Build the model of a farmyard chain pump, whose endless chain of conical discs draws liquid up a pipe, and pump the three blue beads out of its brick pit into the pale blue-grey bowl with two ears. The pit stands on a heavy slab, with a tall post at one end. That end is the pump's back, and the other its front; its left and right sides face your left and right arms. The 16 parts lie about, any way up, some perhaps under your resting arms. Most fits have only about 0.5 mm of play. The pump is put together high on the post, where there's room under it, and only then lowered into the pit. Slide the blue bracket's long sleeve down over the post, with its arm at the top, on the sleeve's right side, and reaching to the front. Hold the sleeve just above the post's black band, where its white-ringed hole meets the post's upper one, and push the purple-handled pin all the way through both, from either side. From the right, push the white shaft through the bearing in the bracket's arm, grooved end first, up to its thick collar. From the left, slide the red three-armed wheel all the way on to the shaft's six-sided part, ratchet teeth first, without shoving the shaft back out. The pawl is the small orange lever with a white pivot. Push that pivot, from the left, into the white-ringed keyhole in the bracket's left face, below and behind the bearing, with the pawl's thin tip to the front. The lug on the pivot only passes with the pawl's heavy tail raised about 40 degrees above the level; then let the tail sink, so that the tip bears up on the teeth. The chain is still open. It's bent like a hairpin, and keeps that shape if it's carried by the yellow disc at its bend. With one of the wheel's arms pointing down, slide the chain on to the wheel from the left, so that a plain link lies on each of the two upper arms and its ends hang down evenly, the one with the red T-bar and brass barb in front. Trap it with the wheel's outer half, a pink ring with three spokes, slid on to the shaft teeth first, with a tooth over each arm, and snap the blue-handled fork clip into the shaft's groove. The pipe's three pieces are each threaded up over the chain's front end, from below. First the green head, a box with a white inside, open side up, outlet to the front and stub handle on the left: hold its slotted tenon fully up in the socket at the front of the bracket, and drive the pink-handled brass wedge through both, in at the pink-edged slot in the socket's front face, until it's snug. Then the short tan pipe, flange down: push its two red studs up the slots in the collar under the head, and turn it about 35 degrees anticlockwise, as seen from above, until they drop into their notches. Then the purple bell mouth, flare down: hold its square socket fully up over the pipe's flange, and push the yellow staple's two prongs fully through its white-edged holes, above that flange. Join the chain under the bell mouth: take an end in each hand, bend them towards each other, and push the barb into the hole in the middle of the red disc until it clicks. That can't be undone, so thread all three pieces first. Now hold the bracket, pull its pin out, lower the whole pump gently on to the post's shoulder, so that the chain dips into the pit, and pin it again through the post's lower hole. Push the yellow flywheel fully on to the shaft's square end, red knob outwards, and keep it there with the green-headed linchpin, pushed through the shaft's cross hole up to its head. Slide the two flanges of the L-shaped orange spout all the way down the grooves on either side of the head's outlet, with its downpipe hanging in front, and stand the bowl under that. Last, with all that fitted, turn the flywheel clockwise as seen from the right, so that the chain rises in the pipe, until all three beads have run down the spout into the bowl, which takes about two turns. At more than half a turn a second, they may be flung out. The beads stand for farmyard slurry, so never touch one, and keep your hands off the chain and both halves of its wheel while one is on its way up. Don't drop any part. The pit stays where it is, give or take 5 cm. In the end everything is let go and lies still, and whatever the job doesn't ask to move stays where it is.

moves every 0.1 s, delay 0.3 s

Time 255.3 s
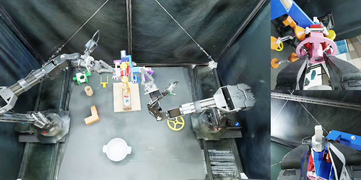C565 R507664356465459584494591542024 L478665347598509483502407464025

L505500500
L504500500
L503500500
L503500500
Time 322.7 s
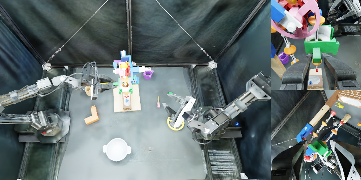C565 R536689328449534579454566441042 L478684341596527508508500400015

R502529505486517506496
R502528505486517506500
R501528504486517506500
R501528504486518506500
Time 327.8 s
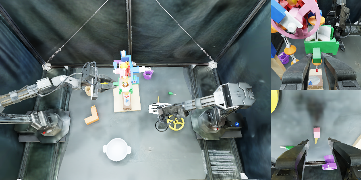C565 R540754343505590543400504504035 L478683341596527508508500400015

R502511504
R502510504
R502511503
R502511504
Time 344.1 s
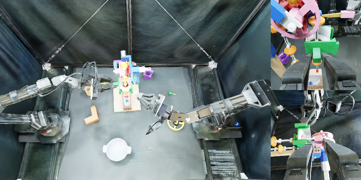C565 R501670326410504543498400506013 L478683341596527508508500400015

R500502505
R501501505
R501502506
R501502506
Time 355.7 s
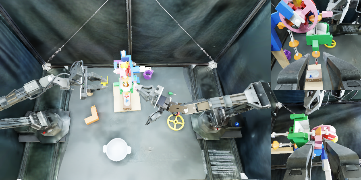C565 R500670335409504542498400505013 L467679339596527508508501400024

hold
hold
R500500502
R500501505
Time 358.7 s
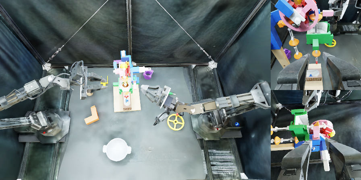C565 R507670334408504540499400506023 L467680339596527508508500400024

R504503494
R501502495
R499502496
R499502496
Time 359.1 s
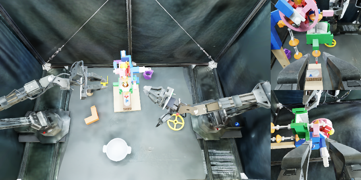C565 R510670333408503540499400506023 L467680339596527508508500400024

R499502496
R499502496
R499501497
R499501498
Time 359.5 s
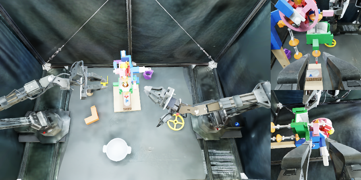C565 R510670333408504540499400506023 L467680339596527508508500400024

hold
hold
hold
hold
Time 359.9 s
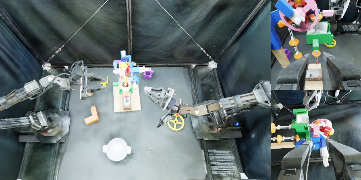C565 R510670332408504540498400505023 L467680339596527508508500400024

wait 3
L493511505503506505500
L486522510506513509500
R503501501493500503500 L481528516508516512505
R507501502486500506500 L481527517508517512505
R510501502481500508500 L482527513508518513507
R512500502479500509500 L481528514508518513500
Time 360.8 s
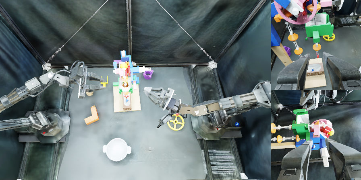C565 R510670332408504539498400505023 L464684341595532502501505400024

R513500502479500510505 L480528514508518513505
R513499502479500510505 L480528514508517513500
R512499502479499510506 L480528515509517513500
R512499502479499510500 L480528515509518513500
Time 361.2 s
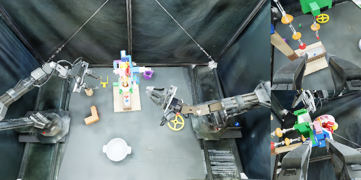C565 R513672332408505538506404528024 L456696348586550486476514404032

R512500503479500509500 L480528515509518513506
R512501504479500509500 L480529515508518513506
R512501504479500509505 L480528516508517513506
R512501504479500509505 L479528516508517513500
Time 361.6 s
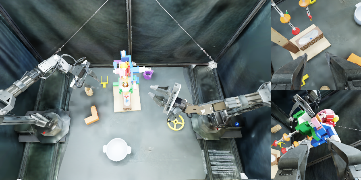C565 R517672332407505536516416551030 L448706354572565475453518414035

R512501505479501509505 L479528516509517513505
R512501506479501509500 L479528516509517513500
R512501505479501509500 L478529515509518513505
R512502505479501509500 L479528515509518513500
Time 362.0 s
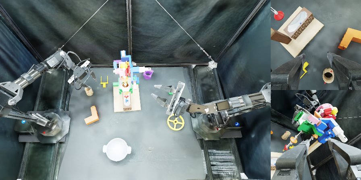C565 R520673332406504534523434571035 L441716360554578469433517428043

R512502504479500509505 L479528515509518513505
R512502505480500509505 L480528515509518513500
R511502505481500508505 L482526514509517513505
R509502504483501507500 L484524512508515512500
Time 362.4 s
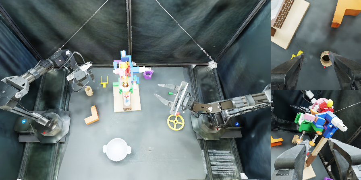C565 R524673333406503533529457586037 L432726366534589469418512445049

R508502504486501506500 L488518510507513509500
R506502503489500504500 L493516505504509505500
R505502503492500503500 L497515501502506503500
R504502503493501502500 L498515497501504503500
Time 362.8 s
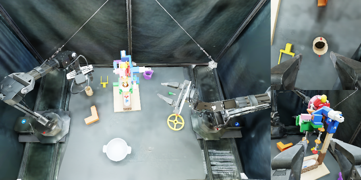C565 R528674334405502532531480593042 L426735371514595473408503461054

R503502503494501502500 L499513495500504502500
R502502503495501502500 L499511494500504502500
R502502502495500502500 L499510495500503502500
R502501502496500502500 L499510495500503502500
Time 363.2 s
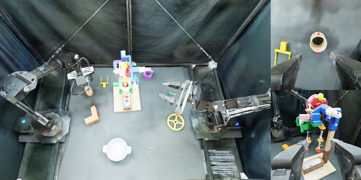C565 R529674334405502532532491594042 L425739373509597476406501467054

R502501503496501501500 L498510495500503502500
R502502503497501501500 L498508495500503502500
R501501502 L499505495
R501502503 L500503495
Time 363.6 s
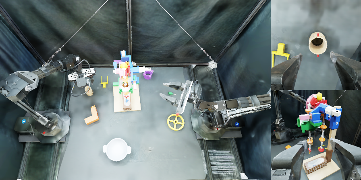C565 R530674334405501532531497595042 L425743373508597477405500468054

R501500502 L500502494
R501500502 L500502495
R500501502 L499502496
L499501497
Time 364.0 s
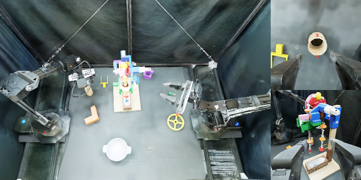C565 R530674334405501532532499595042 L424744373507597477405499469054

L500500498
hold
hold
hold
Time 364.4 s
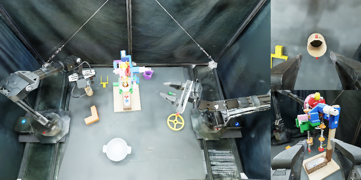C565 R530674335405501533533499595042 L424744372506597477405499470054

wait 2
L500508497
L501515494
L502516494500499500500
L502514496
L501513497
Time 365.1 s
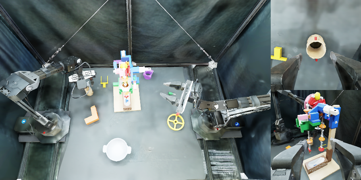C565 R530674335405501532532499595042 L424746371505597476404498471054

L502511498
L502509498
L502509498
L501506499
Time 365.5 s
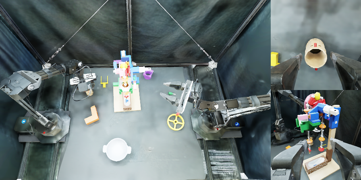C565 R530674335405501532532499595042 L425750370505597476405498470054

L501506499
L501507498
L502505498
L501503499
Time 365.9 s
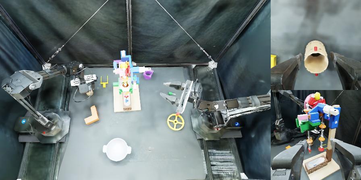C565 R530674335405501532532499595042 L425753369505597476405498470054

hold
hold
hold
hold
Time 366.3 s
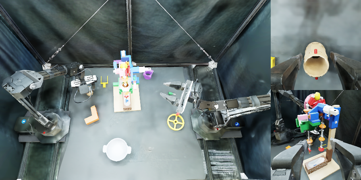C565 R530674335405501532532499595042 L425754369505597477405498470054

hold
L501500500500500500472
L500500500499500500472
L500500500499500500484
L500500501500500500489
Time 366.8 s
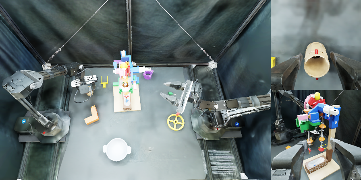C565 R530674335405501532532499595042 L425755369506597477405498470054

L500500501500500500489
L500500501500500500489
L500496501
L500492501
L500481502
L501471504
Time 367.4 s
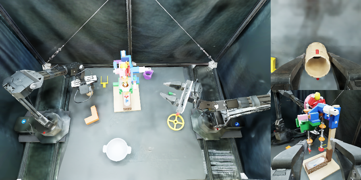C565 R530674335405501532532499595042 L425755369506597476405498470039

L501463504
L501460504
L501471504
L502484503
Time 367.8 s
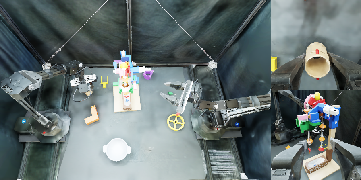C565 R530674335405501532532499595042 L425751368505596474404497471039

L502492504
L501493503
L501494504503499499490
L501494504503499498490
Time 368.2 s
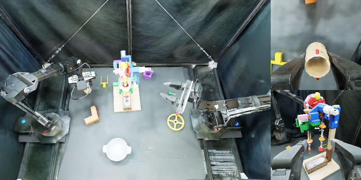C565 R530674335405501532532499595042 L425743368505596474404497471039

L502495503
L501497502
L501499501
hold
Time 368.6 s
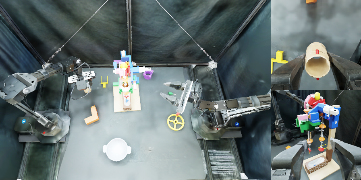C565 R530674335405501532532499595043 L425742368505597475405498470039

hold
hold
hold
R495511495500497495500 L501493487
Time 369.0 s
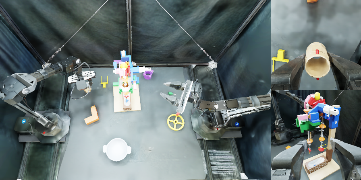C565 R530674335405501532532499595043 L425741369506597476405499470039

R490522490499494491500 L503487473
R487530487499493487500 L504485462500501499490
R487531485499492487505 L505485458
R488531483498491488505 L504485458500501499490
R488530483497491489500 L504486458
R490529482497490489500 L505486458500501499490
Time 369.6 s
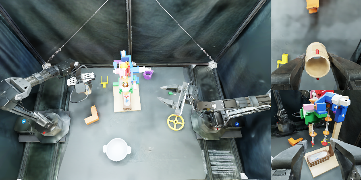C565 R527681331404511526526496596043 L427736361508597479405501470039

R490529481497489489500 L506487459500501499490
R491529480496489490500 L506487460
R491527478496489492500 L507488460500501499490
R491525476496488493500 L509488461
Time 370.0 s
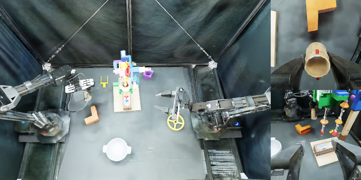C565 R524692325405526515514495599047 L430729348511598481405505470039

R492526476496487492500 L509488461500501499490
R491523475495487494505 L511488462500501499490
R491521475494487496505 L514487463500502498490
R491518474493487497500 L516486465501501498490
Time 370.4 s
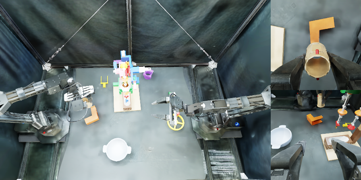C565 R521701318406535502501497600047 L434723336513597482405508470039

R489512475492487501500 L519485466501501497490
R486507476491488504500 L521485467501501497490
R486505478490489506500 L523486469501501497490
R484500484490492509505 L526487470501502497490
